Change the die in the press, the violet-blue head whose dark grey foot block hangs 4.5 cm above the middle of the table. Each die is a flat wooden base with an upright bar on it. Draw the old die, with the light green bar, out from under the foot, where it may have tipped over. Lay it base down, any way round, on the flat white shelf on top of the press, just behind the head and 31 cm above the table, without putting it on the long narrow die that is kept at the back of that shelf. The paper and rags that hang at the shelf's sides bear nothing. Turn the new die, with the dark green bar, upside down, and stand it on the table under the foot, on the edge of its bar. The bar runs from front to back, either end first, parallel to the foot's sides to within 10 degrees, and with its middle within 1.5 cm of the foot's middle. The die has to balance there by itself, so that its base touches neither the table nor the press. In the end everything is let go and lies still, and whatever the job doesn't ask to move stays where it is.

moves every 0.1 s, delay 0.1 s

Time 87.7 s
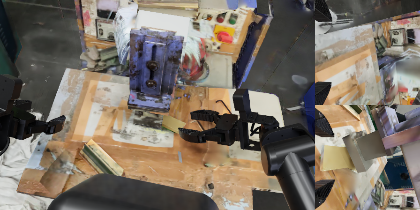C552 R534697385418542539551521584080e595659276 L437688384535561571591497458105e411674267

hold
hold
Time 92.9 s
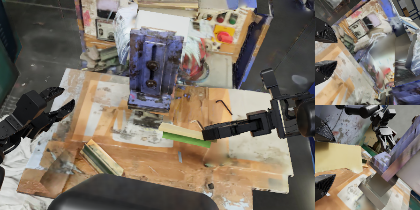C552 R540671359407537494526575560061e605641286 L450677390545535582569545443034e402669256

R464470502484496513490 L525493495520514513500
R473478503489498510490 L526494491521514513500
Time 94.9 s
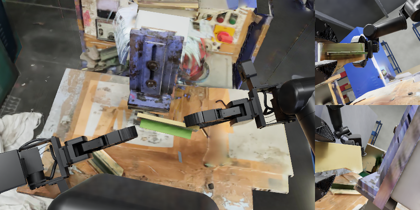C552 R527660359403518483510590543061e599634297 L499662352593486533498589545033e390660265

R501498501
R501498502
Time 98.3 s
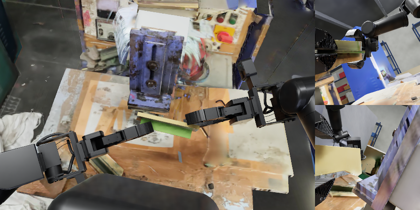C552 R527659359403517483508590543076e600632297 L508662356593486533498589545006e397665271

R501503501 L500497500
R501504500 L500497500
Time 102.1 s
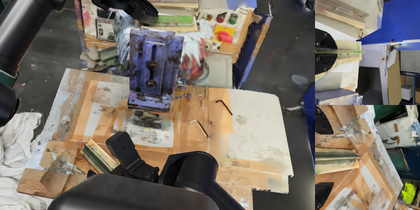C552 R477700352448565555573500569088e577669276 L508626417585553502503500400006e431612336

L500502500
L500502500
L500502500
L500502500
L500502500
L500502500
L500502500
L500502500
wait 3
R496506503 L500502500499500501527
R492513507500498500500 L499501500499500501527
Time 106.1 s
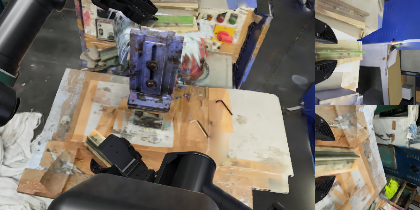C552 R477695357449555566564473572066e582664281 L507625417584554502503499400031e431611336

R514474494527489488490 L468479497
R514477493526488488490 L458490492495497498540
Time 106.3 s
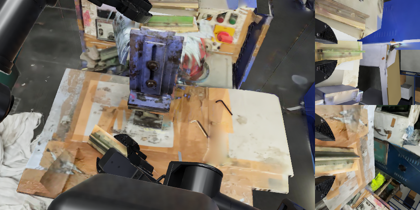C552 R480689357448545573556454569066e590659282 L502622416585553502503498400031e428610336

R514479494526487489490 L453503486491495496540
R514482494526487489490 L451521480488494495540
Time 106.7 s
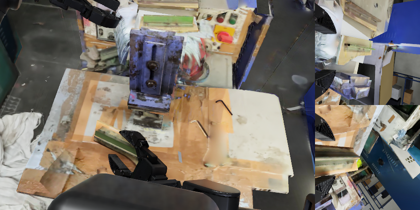C552 R486679356441524577535421551066e603647283 L483623410588548501509485402073e413616331

R515489497525487488490 L475534466484497494505
R517492499525487489490 L488537459483499493500
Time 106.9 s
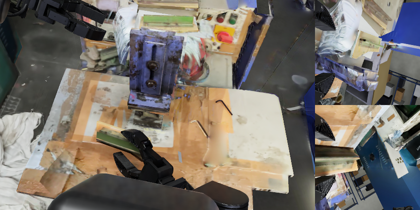C552 R489675355435514575524410537066e607641282 L477629404590544498511473404081e407622326

R518494500525488489490e516481493 L498538456482500492500
R517494501525488489490 L506541452481501492500
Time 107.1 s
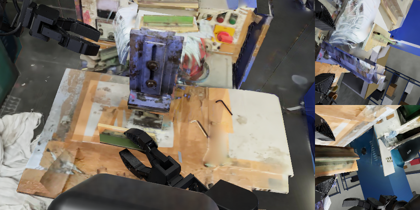C552 R491673354429505570514403521066e611636282 L476636395592538494510461408081e402628321

R517494501525488489490 L510541450481501492500e486533471
R517493502526488489490 L511541449481501491500e489534469
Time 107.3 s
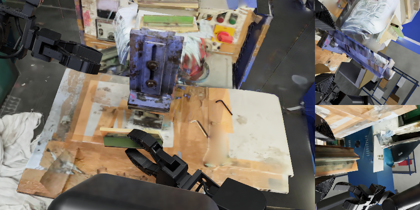C552 R494671353423498563505400503066e613633281 L478644385594531488506449414081e399635316

R517493503526487489490 L510542449481501492500
R517493503525488489490 L511541450481502492500
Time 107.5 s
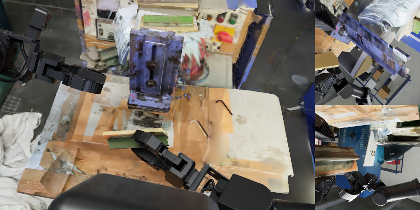C552 R497669353416493554498401483066e615630281 L480651375596523484502438422081e397642310

R517493504524489489490 L512539451481502491500
R514494503520490491490 L510533460484501493500
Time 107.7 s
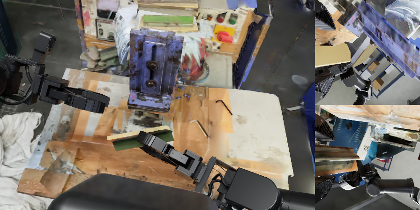C552 R500668352411490545493407465066e615627282 L483659365597514480496428431081e397648304

R512494504517492493490 L507528467487501494500
R508496502511495496490e501498500 L504517478492501496500
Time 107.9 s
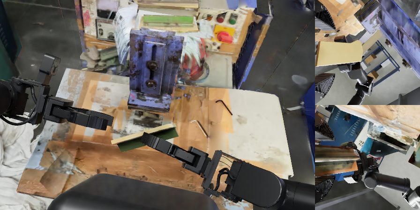C552 R502667352407490537490413451066e616625282 L485665357597507478492421439081e397653298

R504498502506497498490e501500499 L503512485495500498500
R503498502 L501504494
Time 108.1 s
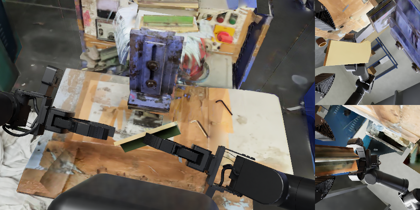C552 R503666352406490533490417445066e616624283 L485668353597504477490418443081e397655296

R502498502 L500503497
hold
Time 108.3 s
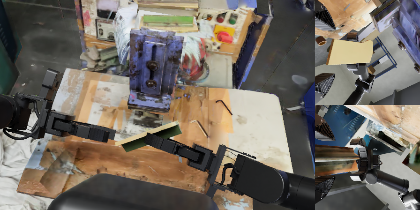C552 R504666353406490532490418444066e616624283 L486669353597503478490418444081e397656294

R500498501
hold
R500498501
R500498501
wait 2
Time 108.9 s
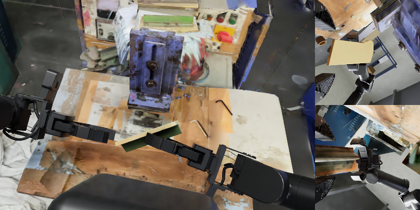C552 R504666353406490532490418444066e616624283 L486669352597503478490418444081e397656294

hold
hold
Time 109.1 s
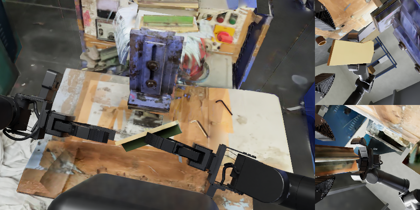C552 R504666353406490532490418444066e616624283 L486669352597503478490418444081e397656294

hold
L508501498
L516502495
L523502492
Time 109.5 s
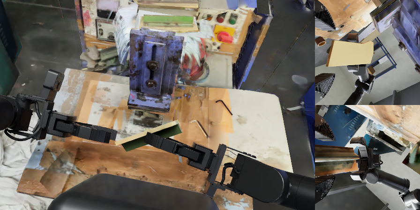C552 R504666353406490532490418444066e616624283 L488669352598503478490418444081e398657294

L526501492
L519500494
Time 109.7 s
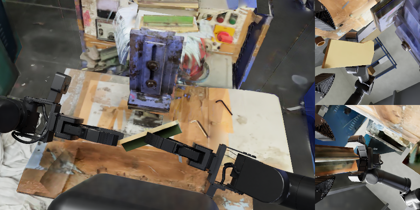C552 R504666353406490532490418444066e616624283 L493670351598503478490418444081e400659294

L510500497
L504501499500500500464
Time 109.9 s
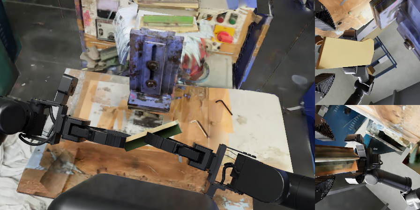C552 R504666353406490532490418444066e616624283 L496670350597503478490418444081e402661294

L501500499500501500464
L500500499499501500471
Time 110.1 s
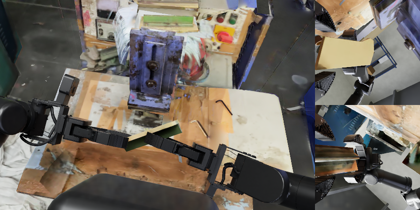C552 R504666353406490532490418444066e616624283 L497670349597503478490418444067e402661294

L500500500500500500487
L500500500500500500486
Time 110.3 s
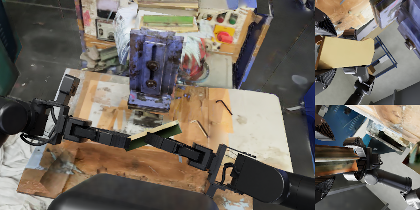C552 R504666353406490532490418444066e616624283 L497670349597503477489418444060e402661294

L500500500500500500486
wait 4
R500500499500500500523
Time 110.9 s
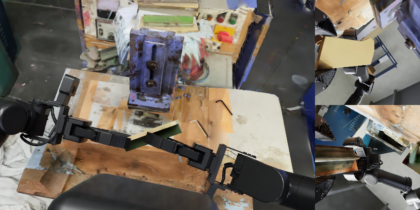C552 R504666353406490532490418444066e616624283 L497670349597503477489418444060e402661294

R500500499500500500523
R500500500500500500518
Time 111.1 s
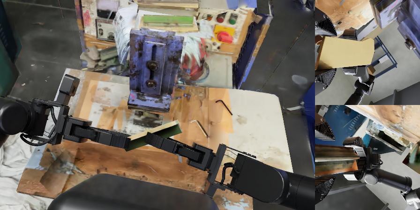C552 R504666353406490532490418444074e616624283 L497670349597503477489418444060e402661294

R501501500500500499508
hold
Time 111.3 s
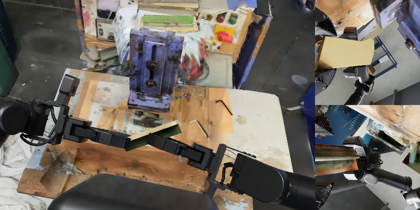C552 R504665353406490532490418444087e616624283 L497670349597503477489418444060e402661294

R501502499
R500502499
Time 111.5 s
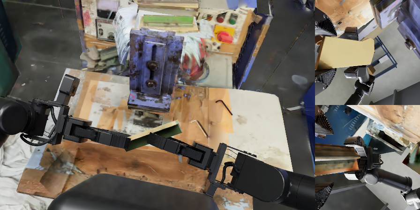C552 R504665353406490532490418443088e616624283 L497670349597503477489418444060e402661294

R500503499
R509503496
R518504493
R535501489
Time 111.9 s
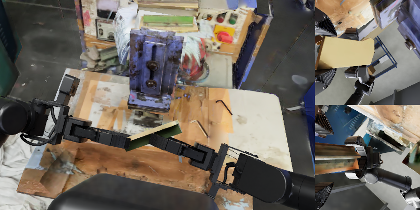C552 R506665352406490532490418443088e617623281 L497670349597503477489418444060e402661294

R546496486
R552488488 L502503498502498503490
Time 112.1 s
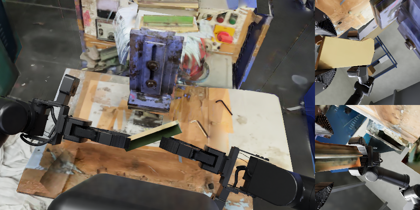C552 R514664350406490531490418443088e620621276 L497670349597503477489418444060e402661294

R551482488 L503505496504497507490
R537485491 L506508490509494513490
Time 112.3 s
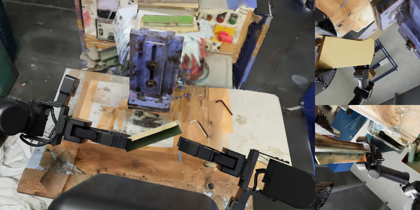C552 R524661347406490531490418444088e623618270 L497671349598507480494419442060e402661293

R523491495 L509511487514491518490
R509497496 L510511483516490520490e493506476
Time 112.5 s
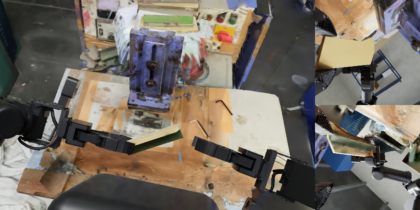C552 R531658346406490532490418444088e626615264 L499674348597521487507424436060e401662290

R503500499 L510512483516489521490e496506479
R500502499 L508515484515488521490
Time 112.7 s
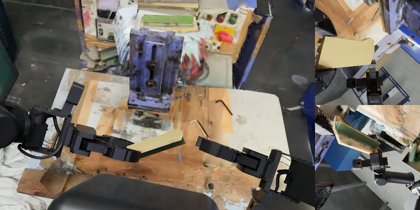C552 R533657345406490532490418443088e626614263 L501677345593537498525434429060e401664285

R500502499 L508514486514487519490
R500502499 L507514490513484517490e511513477
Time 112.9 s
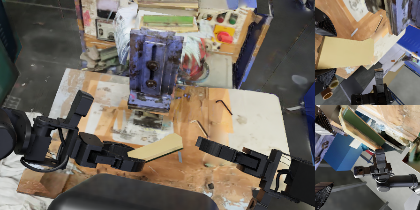C552 R533657345406490532490418443088e626614263 L502681343585551512542448426060e403667281

R500502499 L507515494513483515490e507509476
R500502499 L506519494511481513490
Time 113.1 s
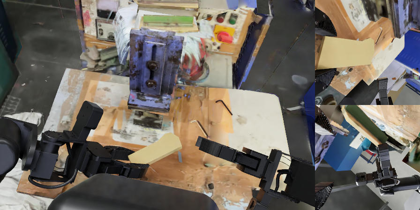C552 R533657345406490532490418443088e626614263 L502684343575559529558462428060e406670276

R500502499 L506518495511480511490
L505519497510478509490e518511461
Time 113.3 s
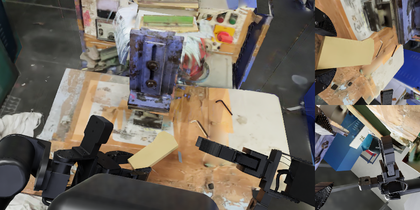C552 R533657345406490532490418444088e626614263 L503688343563563546572475435060e409673270

L504520499510476507490e518508461
L504522498508476506490
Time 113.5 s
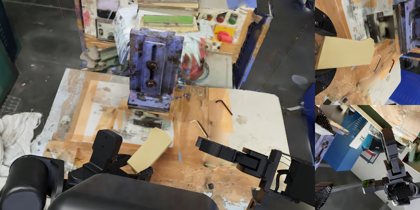C552 R533657345406490532490418444088e626614263 L502692345548562562585487448060e413675262

L504522498507476504490
L504520500506480503490
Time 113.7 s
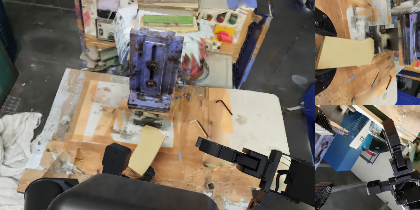C552 R533658345406490532490418444088e626614263 L501696347532559574593494465060e418676255

L504519498504484503490
L502512500503489502490
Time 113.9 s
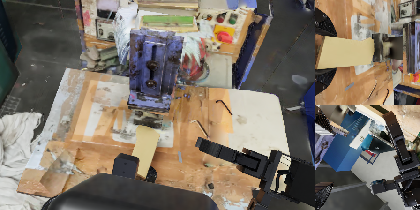C552 R532658345406490532490418444088e626614263 L501699347519556581598497479060e422677250

L503508499502494501490e504502503
L500503500501497501490e499501506
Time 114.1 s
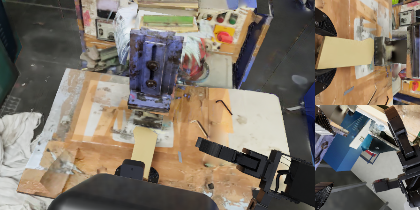C552 R533658345406490532489418444088e626614263 L502702347513555583599499485060e425678249

hold
L499499501
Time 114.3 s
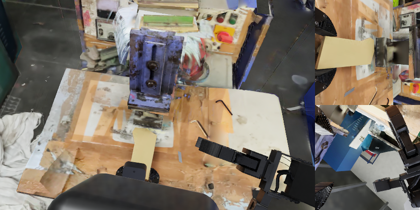C552 R533658345406490532489418444088e626614263 L502702347512555583599499487060e425678250

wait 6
L501501506
L502504511
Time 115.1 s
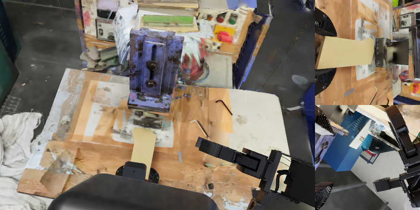C552 R533658345406490532489418444088e626614263 L502703347511554583599500487060e425678251

L503505520
L504504527500499500490
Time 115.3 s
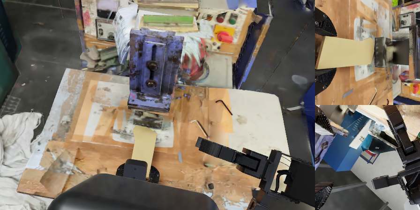C552 R533658345406490532489418444088e626614263 L503704350511554583599500487060e426678253

L504501533e508503530
L505499534e506502534
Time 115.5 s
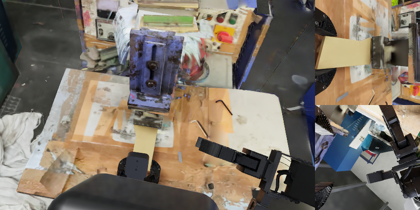C552 R533658345406490532489418444088e626614263 L504705355511555583599500487060e428679257

L503497537
L504498536
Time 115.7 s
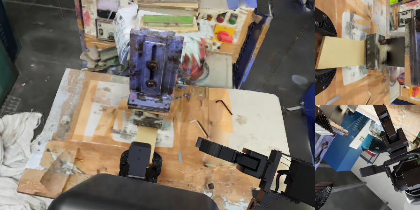C552 R533658345406490532489418444088e626614263 L504704362511555583599500487060e430680263

L504499534
L504499533e504497531
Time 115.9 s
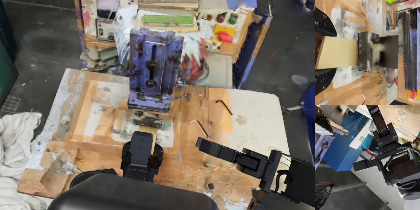C552 R533658345406490532489418444088e626614263 L505704369511554583599500487060e432680269

L503500527e500495529
L502498523
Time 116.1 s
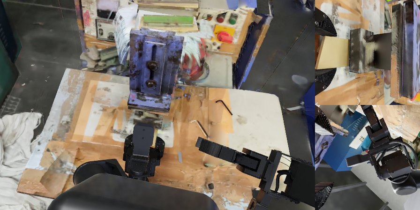C552 R533658345406490532489418444088e626614263 L506705375511555583599500487060e433679274

L502501513
L502503506
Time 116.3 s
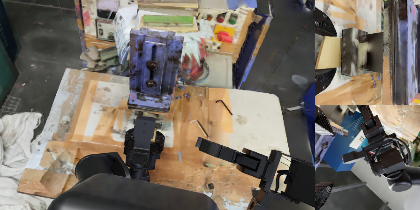C552 R533658345406490532489418444088e626614263 L506704379510554583599500488060e433678278

L501504502e493497509
L501503501e491496511
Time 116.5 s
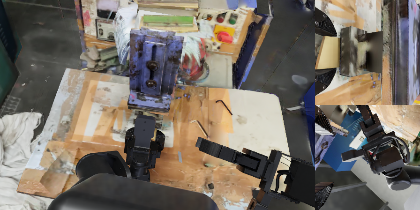C552 R533658345406490532489418444088e626614263 L507705380510554583599500488060e433678279

hold
hold
